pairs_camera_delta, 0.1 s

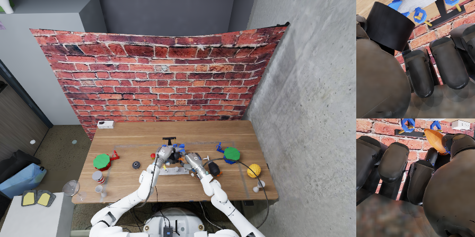R 15 271 1207, -51 17 84, -7 97 -23, 12, tips -60 -152 226, -59 -173 226, -30 -140 134, -6 -137 140, 10 -146 127. L -30 257 1200, 27 43 86, -10 -88 47, 53, tips -65 140 220, -65 207 220, -28 154 120, -7 157 116, 12 162 110. Camera 1339, -1 -65 -76

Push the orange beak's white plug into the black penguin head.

R: position x=-2 y=-4 z=-8 rotation rx=-3.2 ry=+4.0 rz=-4.6 grip=-12 thumb thumb_x=+0 thumb_y=+0 thumb_z=+0 index index_x=+0 index_y=+0 index_z=+0 middle middle_x=+0 middle_y=+0 middle_z=+0 little little_x=+0 little_y=+0 little_z=+0 | L: position x=+1 y=+2 z=-1 rotation rx=-4.1 ry=+5.1 rz=-4.4 grip=-44 thumb thumb_x=+0 thumb_y=-1 thumb_z=+0 index index_x=+0 index_y=+0 index_z=+0 middle middle_x=+0 middle_y=+0 middle_z=+0
